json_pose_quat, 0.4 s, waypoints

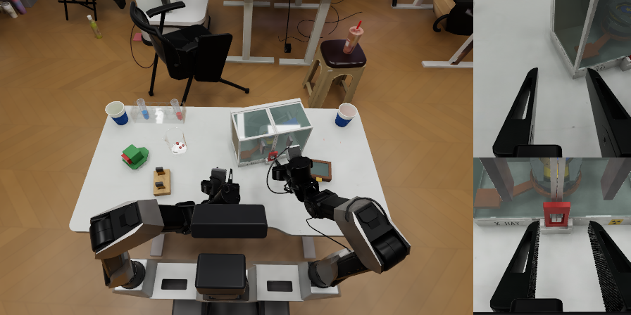R 351 -192 133, 87 20 -45, 22 -98 -1, 40. L 289 11 158, 96 -12 -26, -12 -99 0, 40. Camera -93 -26 896, 51 -1 -86, 0 -100 1
{"right": {"position": [0.351, -0.192, 0.133], "rotation": [0.061, -0.848, -0.091, -0.519], "gripper": 0.040}, "left": {"position": [0.289, 0.011, 0.158], "rotation": [0.038, 0.793, -0.046, 0.606], "gripper": 0.040}}

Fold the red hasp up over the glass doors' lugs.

{"done": true}
